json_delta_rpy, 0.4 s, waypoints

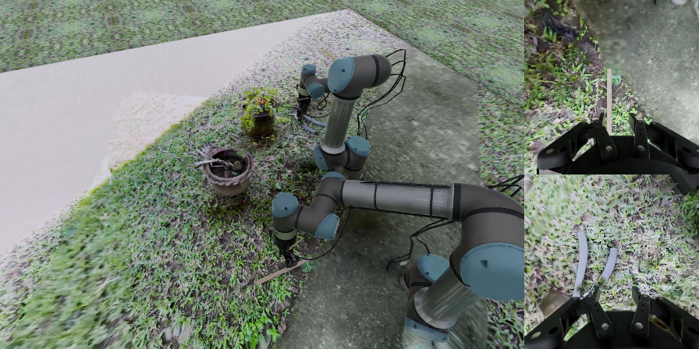R 134 -725 90, 0 1 -100, 64 77 1, 68. L 477 138 168, -4 16 -99, -20 96 17, 54. Camera 645 492 1130, -13 -62 -78, -98 21 0

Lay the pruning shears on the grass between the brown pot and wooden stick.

{"right": {"position": {"x": -88.0, "y": -71.4, "z": -35.6}, "rotation": {"roll": -0.4, "pitch": 0.0, "yaw": -11.5}}, "left": {"position": {"x": -0.1, "y": 0.1, "z": 0.1}}}
